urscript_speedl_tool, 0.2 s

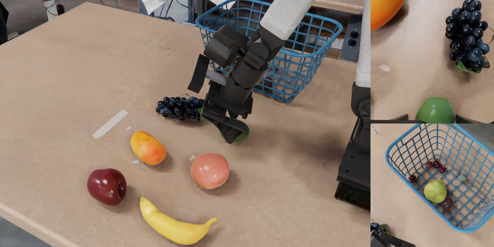R 103 569 693, -35 92 20, 21 -13 97, 74. Camera 605, -1 63 78, 100 1 0

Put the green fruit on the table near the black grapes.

speedl(in_tool([-0.004, 0.000, -0.103, 0.00, -0.01, 0.00]), a=5)
rq_move(1)
